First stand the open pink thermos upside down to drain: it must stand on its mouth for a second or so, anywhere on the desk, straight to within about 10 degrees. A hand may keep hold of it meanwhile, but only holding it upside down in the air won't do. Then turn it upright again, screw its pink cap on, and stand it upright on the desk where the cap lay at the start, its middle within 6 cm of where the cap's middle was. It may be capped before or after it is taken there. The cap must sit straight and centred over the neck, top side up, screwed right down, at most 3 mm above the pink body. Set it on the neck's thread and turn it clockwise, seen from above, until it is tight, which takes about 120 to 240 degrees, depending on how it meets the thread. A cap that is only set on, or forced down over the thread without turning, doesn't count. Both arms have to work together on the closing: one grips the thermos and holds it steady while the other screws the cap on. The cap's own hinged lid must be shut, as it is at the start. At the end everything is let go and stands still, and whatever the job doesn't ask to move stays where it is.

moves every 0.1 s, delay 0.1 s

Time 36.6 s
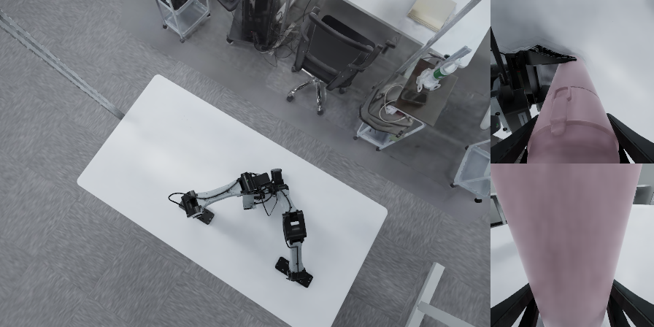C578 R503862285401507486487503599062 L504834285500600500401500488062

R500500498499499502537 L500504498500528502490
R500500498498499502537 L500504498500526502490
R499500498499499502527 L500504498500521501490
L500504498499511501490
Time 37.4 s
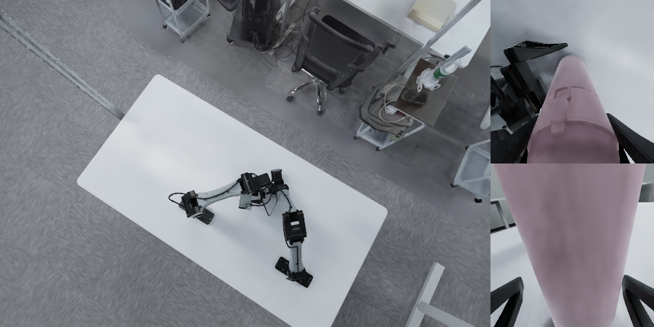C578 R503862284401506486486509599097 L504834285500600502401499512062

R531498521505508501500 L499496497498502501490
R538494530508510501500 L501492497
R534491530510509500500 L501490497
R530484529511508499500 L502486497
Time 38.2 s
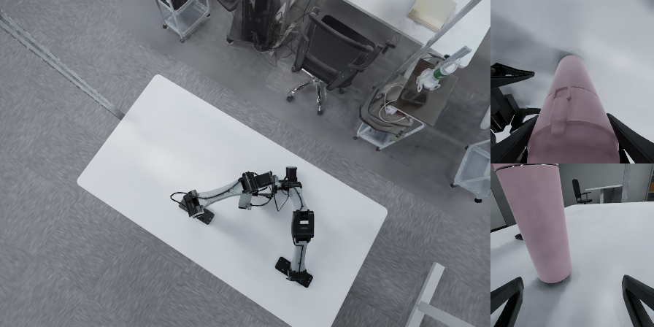C578 R522859295400506503504510599097 L503831285495600500401495512062

R526454518514507496500 L505475498500502496490
R523444514517506497500 L505482498500502496490
R521440511519506496500 L505487498500502496490
R520442508517505497500 L504490498499502497490
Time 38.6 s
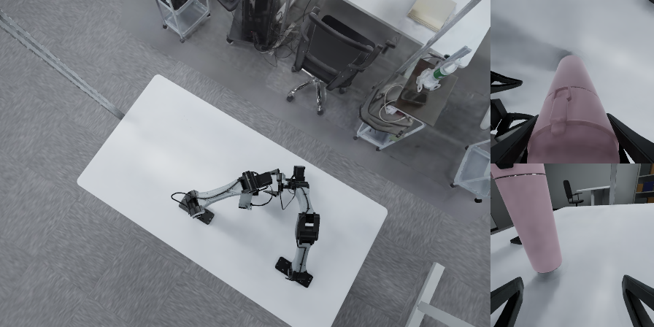C578 R529850298401507509510507599097 L503827285496600501401496513062

R518452501514505497500 L503490498499501497490
R515464496511504497500 L503490498499501497490
R511473496510503497500 L503489498499501496490
R509483499509503497500 L503489498500501496490
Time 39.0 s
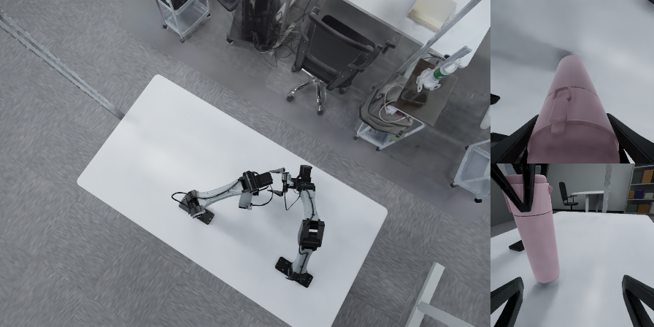C578 R533841297401507513513504599097 L503827285495600501401495513062

R507491501510502497500 L503489498500501496490
R507494502508502497500 L503489498499501496490
R507495503508502497500 L503489497499501496490
R507497503508502497500 L503489497499501496490
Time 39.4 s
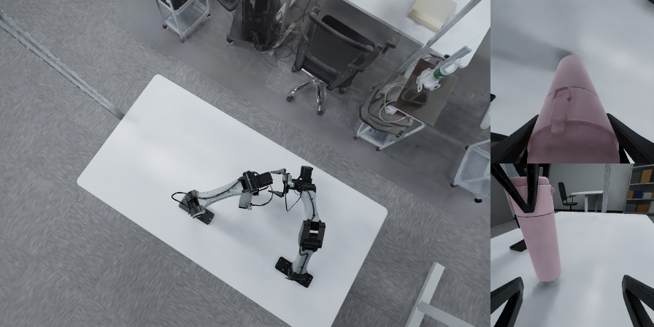C578 R534842296401507514514504599097 L503827285495600501401495513062

R507500504508502497500 L503489497499501496490
R507503504507502497500 L503489497499501496490
R507503504507502497500 L503489497499501496490
R506503504507502497500 L503491497499501497490
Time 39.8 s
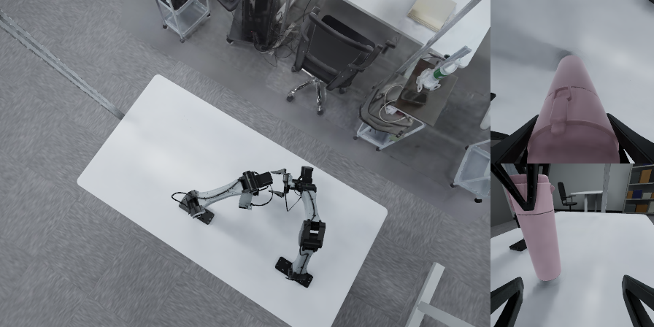C578 R534842296401507514514504599097 L504826285497600501401496513062

R506503504507502497500 L502494497499501497490
R505502503506502497500 L501496497
R505501503506502497500 L501497497
R505499504505502497500 L501497497
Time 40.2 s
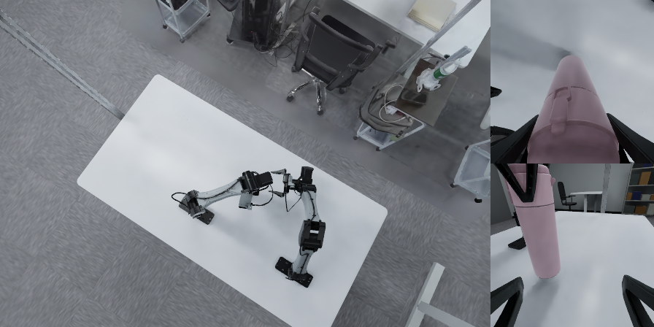C578 R534843296401507514514502599097 L504825286497600501401497513062

R506498504505502498500 L501497497
R506497504505502498500 L501497497
R505497504505502498500 L501497497
R505496504505502497500 L501497497
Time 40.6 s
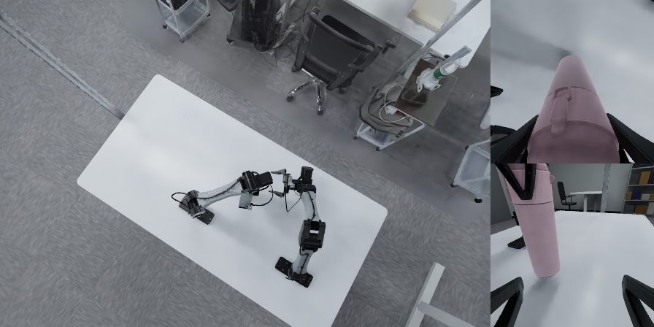C578 R534844297401507515515502599097 L504825285497600501401497513062

R505496503505502497500 L501497498
R505495503506502497500 L500497499
R505495504506501497500 L500497499
R505495504506501497500 L500497499
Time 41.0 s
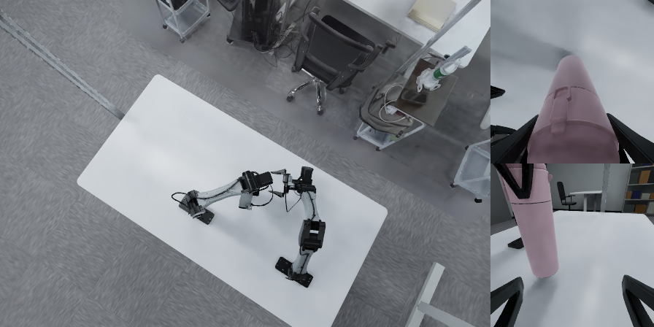C578 R534844296401507514515506599097 L504825285498600500401498514062

R506493507510501497500 L500497499
R506493510513502497500 L500497499
R506494509511502497500 L500497499
R505496506506502498500 L500498500
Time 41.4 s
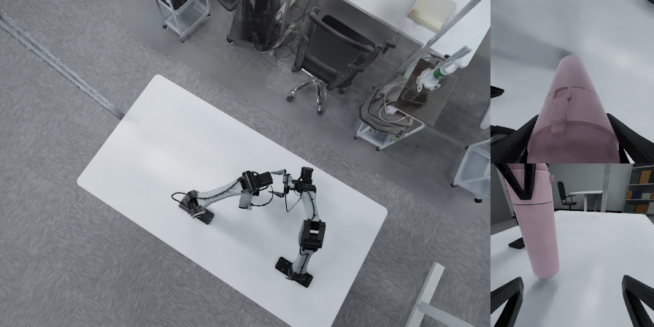C578 R534843297401507515515501599097 L504825285498600500401498514062

R505497503504502498500 L500498500
R505495503504502498500 L500498500
R505494503505501498500
R505493503506501497500
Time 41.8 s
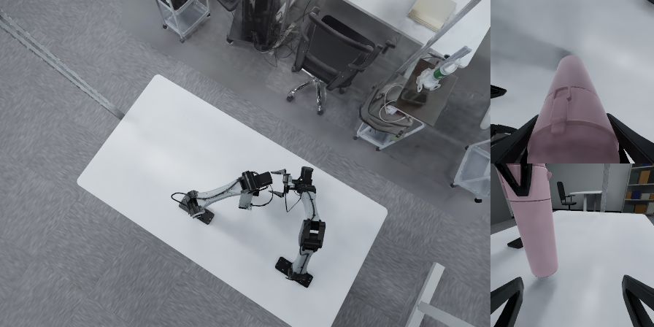C578 R534844296401507514515505599097 L504825285498600500401498514062

R505493505508501497500
R506491510513501497500
R506492510512502497500
R506493509511502497500
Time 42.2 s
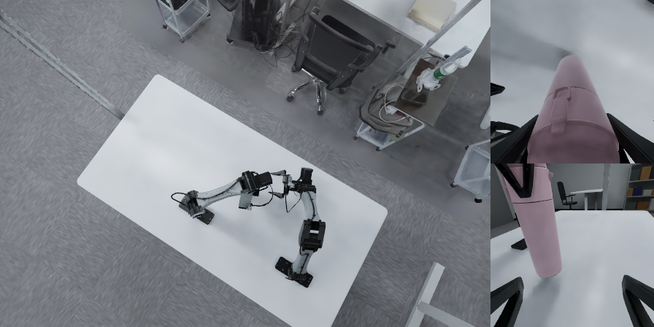C578 R534844296401507514515503599097 L504825285498600500401498514062

R505494506507502497500
R505495504504502498500
R505495504505502498500
R505495504505501498500
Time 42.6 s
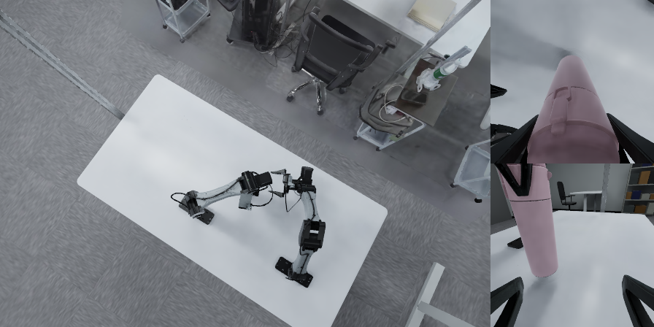C578 R534844297401507515515502599097 L504825285499600500401499514062

R505494503505501498500
R505493505508501497500 L494500514500494500490
R506491508512501497500 L489499528500488500490
R506491509512502497500 L488499529500487501490
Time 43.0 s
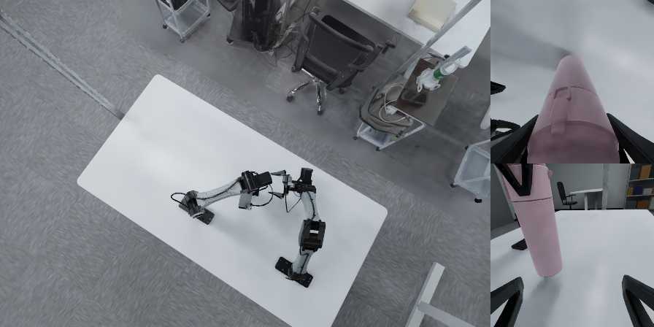C578 R534844295401507514515507599097 L503825287499600499400499510062

R506492509511502497500 L485499534501485501490
R505493507508502497500 L482499536501483501490
R505495504505502498500 L481500536500483501490
R505495504506502498500 L478500536500482501490
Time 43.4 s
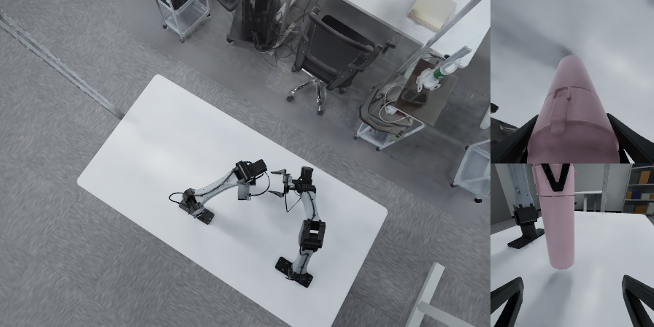C578 R534844297401507515515502599097 L498824298500600500400500494062

R505494503505501498500 L476501536500481501490
R505493503505501498500 L477501532500482501490
R505491505508501497500 L476501532500482502490
R506490509512501497500 L475501533500481502490
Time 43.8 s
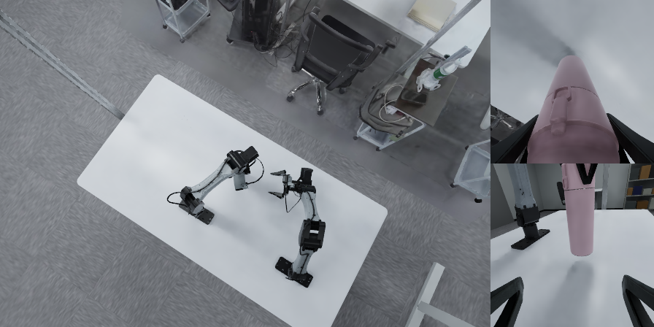C578 R534845295401507514515508599097 L492823309501600501403501477062

R506490510512501497500 L475502532500482502490
R506491509511502497500 L472504532499481502490
R506493509510502497500 L470506532499481502490
R505494507508502497500 L471506531498482502490
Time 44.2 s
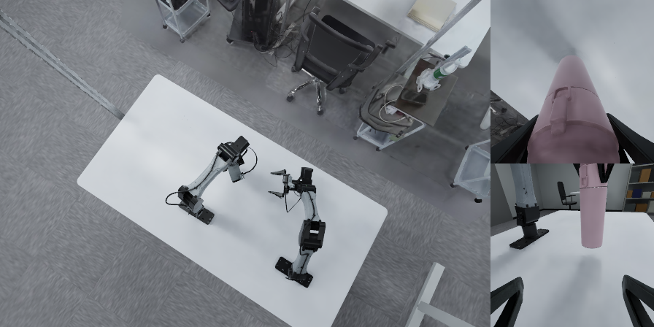C578 R534844296401507514515502599097 L483822319502600503409503459062

R505495504506502498500 L470507531498482503490
R505495504505502498500 L469508532498481503490
R505494503504501498500 L469510530497482503490
R505493503505501498500 L466510529497481503490
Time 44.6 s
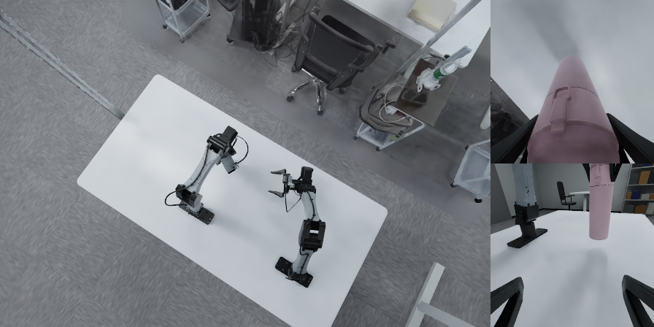C578 R534845296401507514515505599097 L474821328502600504418504443062

R506491506509501497500 L465509529497481503490
R506490509512501497500 L464509528497481502490
R506491510513502497500 L462510527497482502490
R506493509512502497500 L461511525497482502490
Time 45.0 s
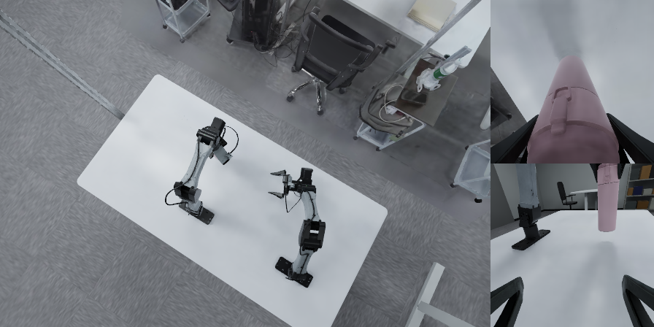C578 R534844296401507514515503599097 L463821337502600505430505429062

R505495506507502497500 L460511525497482502490
R505495503504502498500 L459511525497482502490
R505494504505501498500 L458512525497481501490
R505494504505501498500 L457512523497481501490
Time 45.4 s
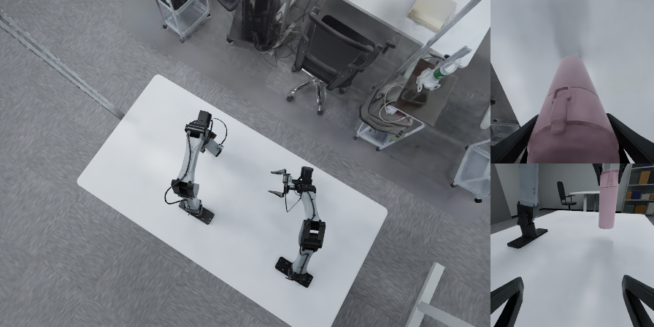C578 R534844296401507514515504599097 L450822344501600506444506418062

R505493505508501497500 L469512516497486501490
R506492508511502497500 L469512515497487501490
R506492509512502497500 L465512516497486501490
R506493507508502497500 L457513519497483501490
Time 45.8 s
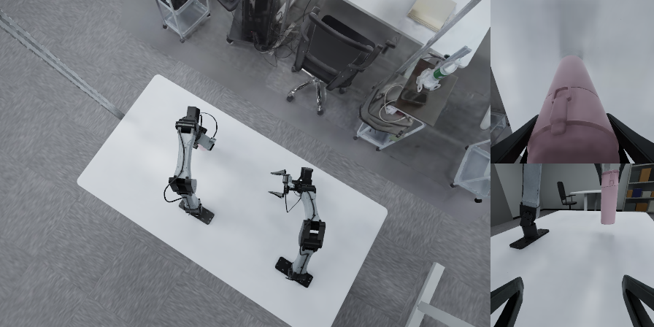C578 R534844296401507515515501599097 L440822349501600507455506411062

R505494504505502498500 L467513514497487501490
R505494504505501498500 L467514513497487501490
R505494503505501498500 L463513514497487501490
R505493505508501497500 L454514515498484501490
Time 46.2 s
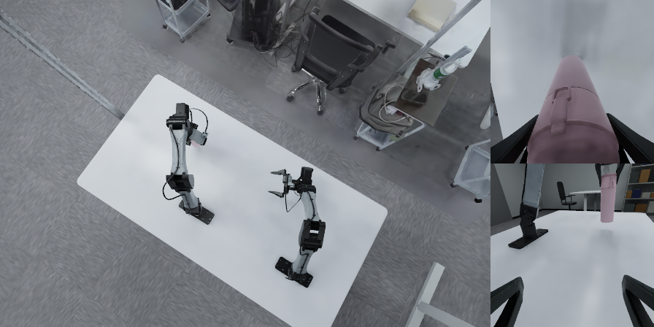C578 R534845295401507514515507599097 L430823354500600508467508406062

R506492508511501497500 L464515511497487501490
R506491510512502497500 L465516509497488500490
R506493510511502497500 L461516511497487500490
R506494507507502497500 L454518511497485500490
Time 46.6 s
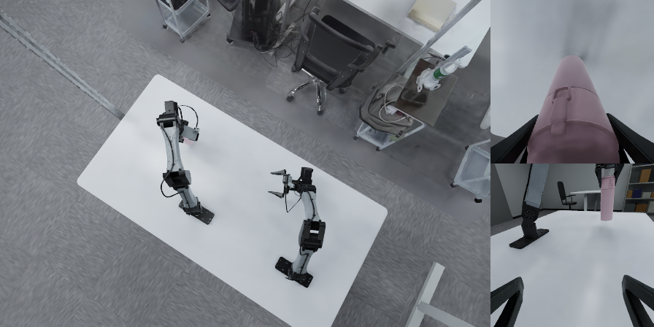C578 R534844296401507515515501599097 L419824357499600509478508403062

R505495504504502498500 L465518508497488500490
R505495504506502498500 L471520504495491500490
R505495504506501498500 L474520503495493500490
R505494502504501498500 L472521502494493500490
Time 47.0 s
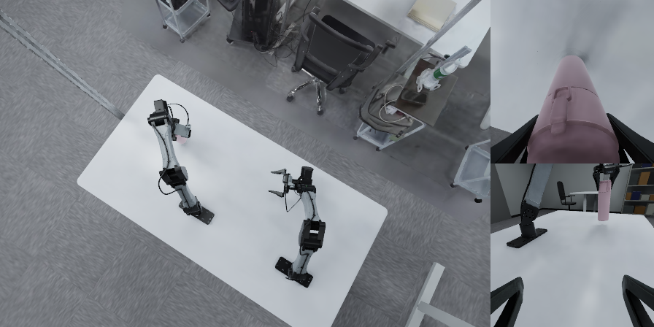C578 R534844296401507515515504599097 L410827359498600508487508401062

R505493505507501497500 L475521500494494500490
R506491509512501497500 L484521500494496499490
R506491510512502497500 L491522500493498499490
R506493509511502497500 L494523500492498499490
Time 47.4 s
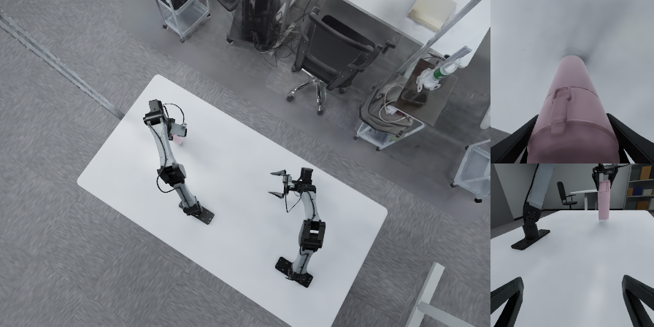C578 R534844296401507514515504599097 L406829359499600506491506401062

R505494506507502497500 L494523501492498499490
R505496503505502498500 L497521501493498499490
R505495504506501498500 L499519500494498500490
R505494503505501498500 L501517500495498500490
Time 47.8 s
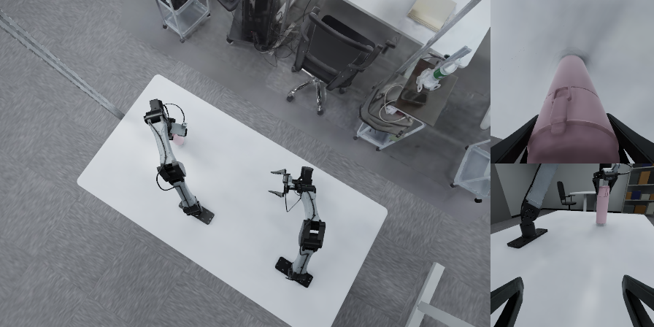C578 R534844296401507515515503599097 L406832360499600503491503400062

R505493505507501497500 L501517499495498500490
R506491508511501497500 L500518498494498500490
R506491510512502497500 L500517498494498500490
R506493509511502497500 L499517498494498500490
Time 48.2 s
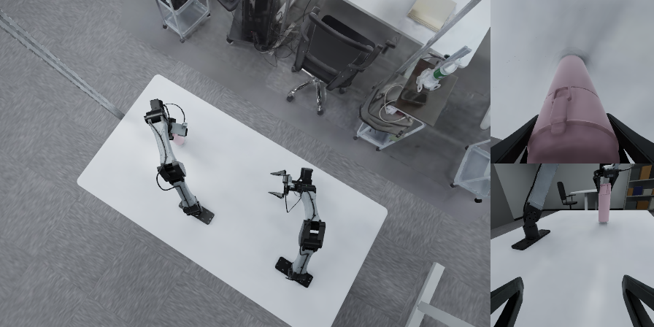C578 R534844296401507514515504599097 L406832360499600503491503400062

R505495506507502498500 L499516498494498500490
R505496503504502498500 L499516498494498500490
R505494503504501498500 L499516498494498500490
R505493504505501498500 L499516499495498500490
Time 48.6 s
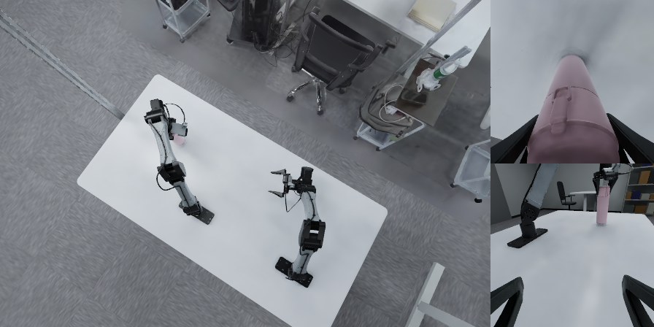C578 R534845296401507514515505599097 L406832360499600503491503400062

R506491507510501497500 L498516499495499500490
R506490509512501497500 L499516498494499500490
R506492509512502497500 L499516498494499500490
R506493509511502497500 L499516498494498500490
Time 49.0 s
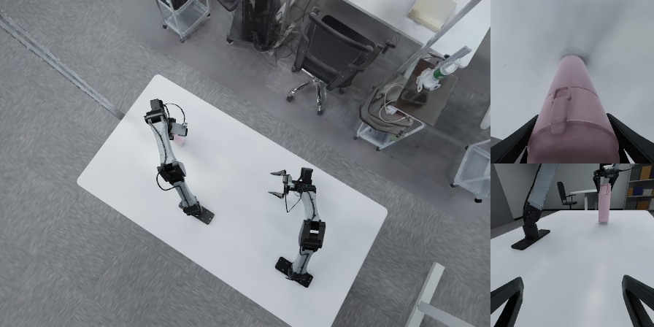C578 R534844296401507514515503599097 L406832360499600503491503400062

R505494506507502497500 L498516498495498500490
R505496503504502498500 L498516499495498500490
R505495504505502498500 L499517498494499500490
R505494504506501498500 L499517498494499500490
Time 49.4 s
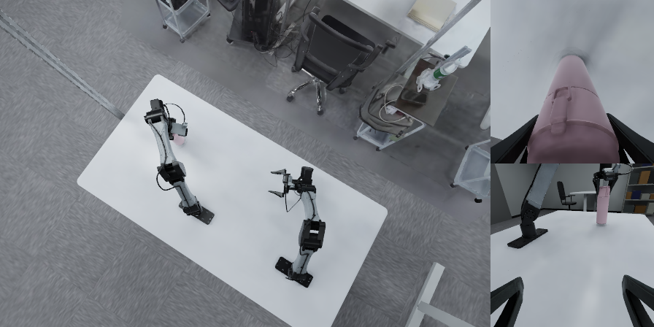C578 R534844297401507515515502599097 L406832360499600503491503400062

R505493503505501498500 L499516498494499500490
R505492505508501497500 L499516498494498500490
R506491508511501497500 L498516498494498500490
R506491509512501497500 L498516498495498500490
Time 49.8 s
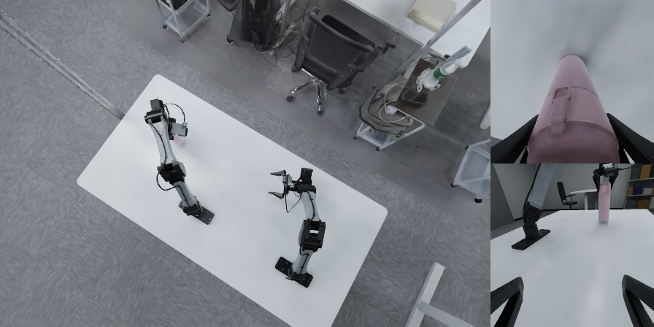C578 R534844295401507514515508599097 L406832360499600503491503400062

R506492509512502497500 L498516499495499500490
R506493509511502497500 L499516498494499500490
R505494507507502498500 L499516498494498500490
R505495504504502498500 L499516498494498500490
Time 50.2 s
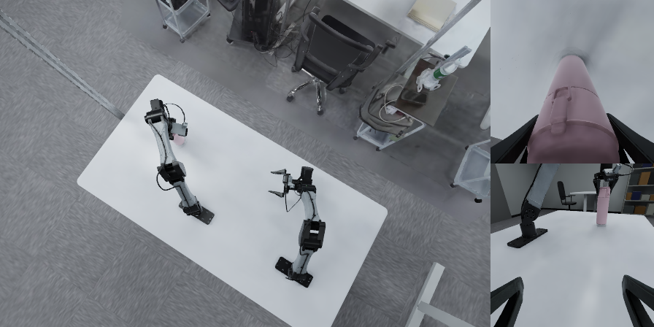C578 R534844297401507515515501599097 L406832360499600503491503400062

R505495503504502498500 L498516498495498500490
R505494503505501498500 L498516499495499500490
R505493503506501497500 L499517498494499500490
R505492505509501497500 L499516498494498500490
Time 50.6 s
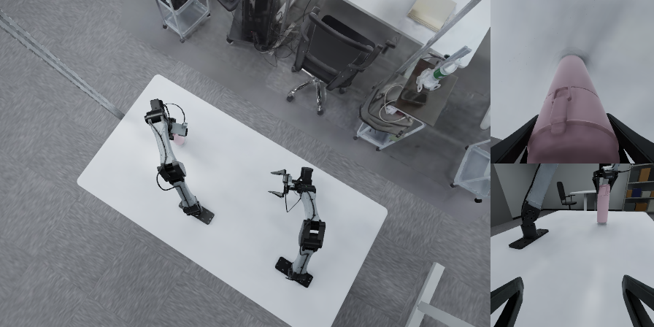C578 R534845295401507514515509599097 L406832360499600503491503400062

R506490509513501497500 L498516498494498500490
R506491510512502497500 L498516498495498500490
R506492510511502497500 L498516499495499500490
R505493507508502497500 L499516497494499500490
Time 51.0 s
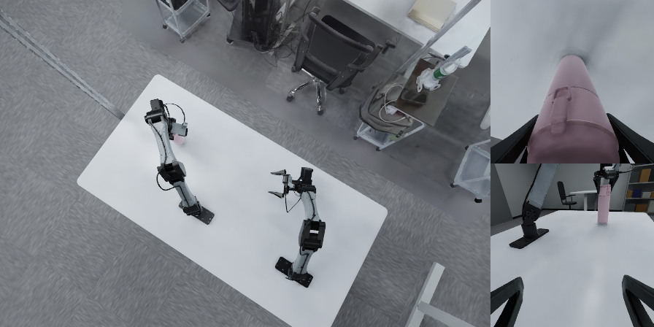C578 R534844296401507515515502599097 L406832360499600503491503400062

R505494504505502498500 L498519498494498500490
R505494504505501498500 L499522498494498500490
R505493503505501498500 L499525497494498500490
R505492505508501497500 L499525496494499500490
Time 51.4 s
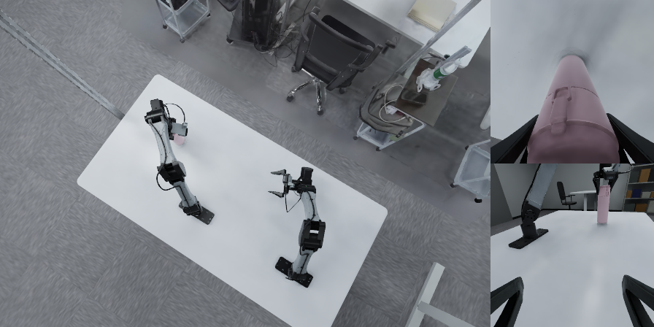C578 R534845295401507514515508599097 L406834360500600503491503400062

R506491509512501497500 L499520496495499500490
R506491510512502497500 L499519495494499500490
R506492509511502497500 L499519496494498500490
R505494507507502498500 L499519496494498500490
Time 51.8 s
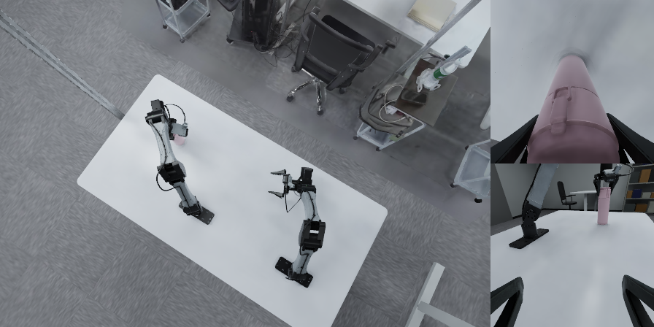C578 R534844296401507515515501599097 L406835360499600503491503400062

R505495504505502498500 L499519496494498500490
R505494503504501498500 L499519496494499500490
R505493503505501498500 L499519496494499499490
R505492506509501497500 L499519496494498499490
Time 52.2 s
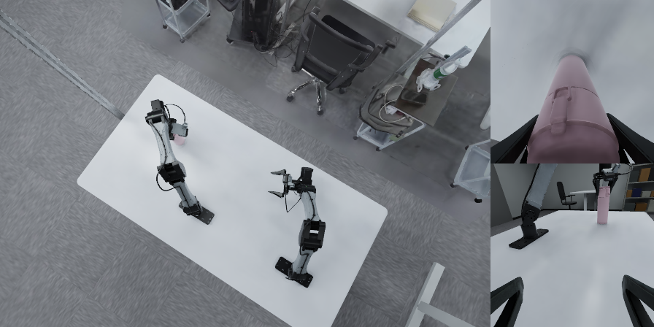C578 R534845295401507514515508599097 L406835360499600503491503400062

R506490509512501497500 L499519496494498500490
R506491509511501497500 L499519496494498500490
R506492509511502497500 L499519496494498500490
R506493509511502497500 L499519496494499500490
